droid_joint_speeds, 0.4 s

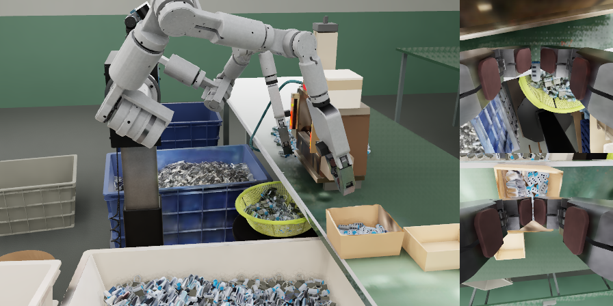R joints 57 64 -63 -83 -39 -56 21, 595 -517 177, 34 8 -94, -1 100 8, 17. L joints -151 -99 143 -89 -42 112 -60, 579 67 80, 22 -18 -96, -24 -96 13, 17. Camera 84 -1769 769, 13 93 -34, 99 -14 0

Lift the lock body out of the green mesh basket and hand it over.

[0.00, 0.00, 0.00, 0.00, 0.00, 0.00, 0.00, 0.84, -0.01, 0.00, 0.00, 0.01, 0.00, 0.00, -0.01, 0.84]
